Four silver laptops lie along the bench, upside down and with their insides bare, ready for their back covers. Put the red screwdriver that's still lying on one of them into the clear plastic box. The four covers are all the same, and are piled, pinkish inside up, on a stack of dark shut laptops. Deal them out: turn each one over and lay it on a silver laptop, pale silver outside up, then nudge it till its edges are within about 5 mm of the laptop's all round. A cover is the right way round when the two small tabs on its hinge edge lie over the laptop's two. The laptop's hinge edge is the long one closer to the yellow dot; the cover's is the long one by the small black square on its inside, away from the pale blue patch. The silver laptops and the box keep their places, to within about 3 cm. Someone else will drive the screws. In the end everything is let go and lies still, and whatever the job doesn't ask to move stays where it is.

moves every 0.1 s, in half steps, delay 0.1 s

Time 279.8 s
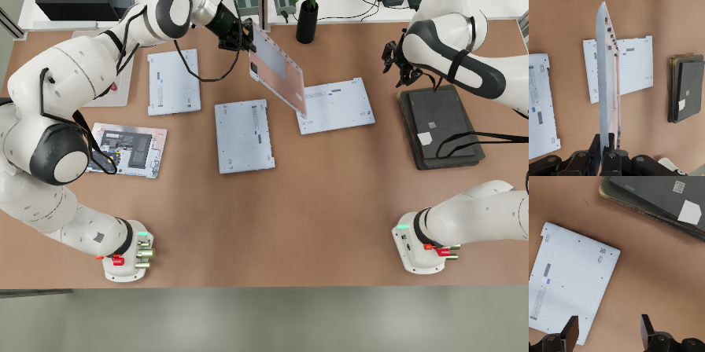C572 R603722403500600499552499415062e642630292 L488700415557582495582443508009e387640312

R506504501 L418470521501498538492
R506504501 L414474519501498538492
R506504501 L411476516502500539492
R506504501 L410478514502500539492
R505504499 L409482511502500539492
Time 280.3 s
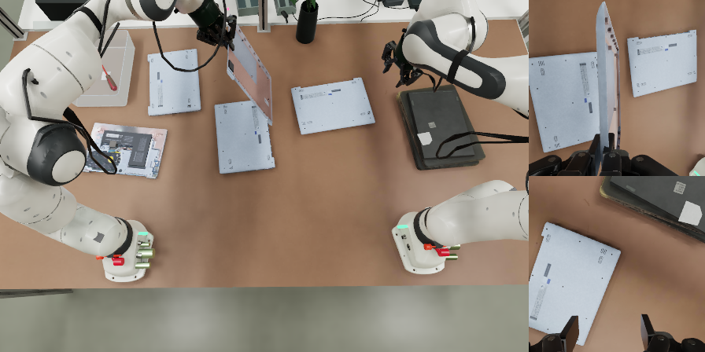C572 R603722403500600499553499415062e642630291 L471697413536593492593464504009e386639311

R505502499 L407484507503500537492
R504500498 L406488504505500538492
L434490512504498528492
L433492507507500527492
L428494503506500529492
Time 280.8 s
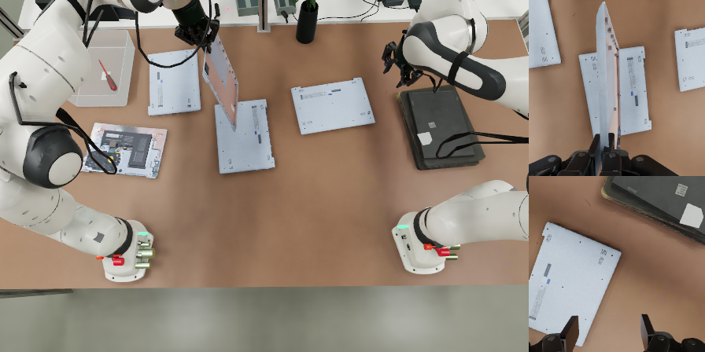C572 R603723403500600500554500416062e642630291 L456696410518598491598482501009e385638310

L415496498507502535492
L432496501507500527492
L430500496509502528492
L423504489508504530492
L411508481507506535492
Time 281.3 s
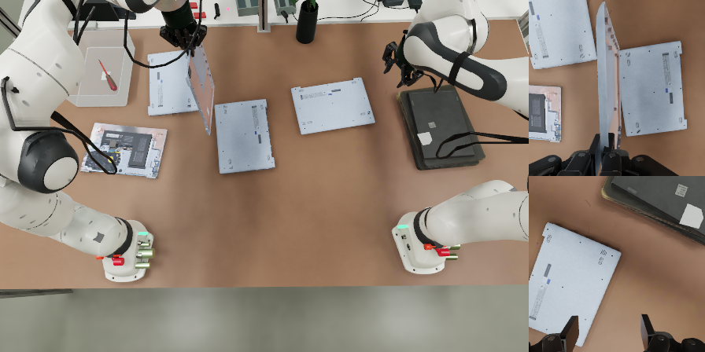C572 R604723403500600500554500416062e643630291 L443696407501600491600499499009e383637307

L428506487507504527492
L429508483509506528492
L424510480509506531492
L413514474509508536492
L432510480509506528492
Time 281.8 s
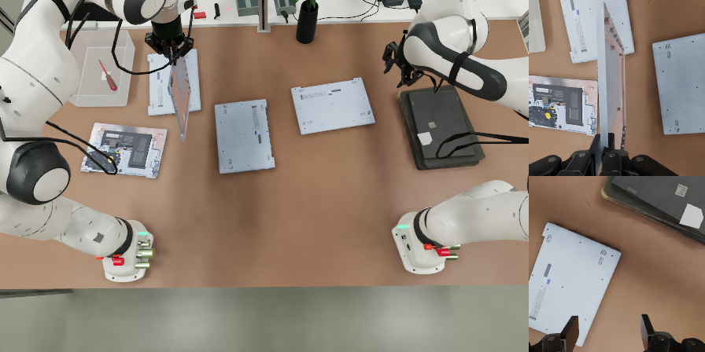C572 R604723403500600500554500416062e643630291 L428698400481598492598519496008e381635300

L432512478509508528492
L428516476510508529492
L420522471510508534492
L438516479509508528492
L442522477510508529492
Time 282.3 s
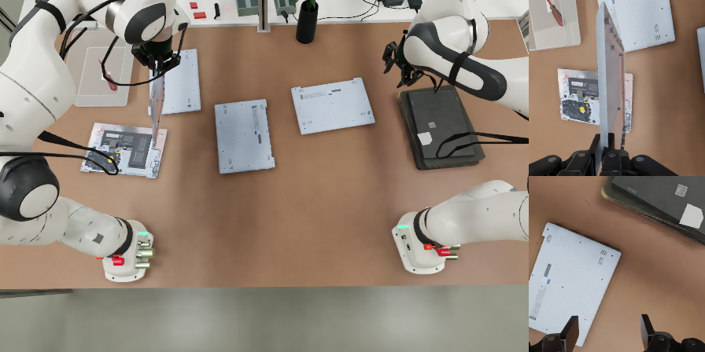C572 R604723403500600500554500416062e643630291 L416702394465594494594534493008e379634294

L440526476512508531492
L433534472513508536492
L449526484513506529492
L454532484516506528492
L454538487516506528492
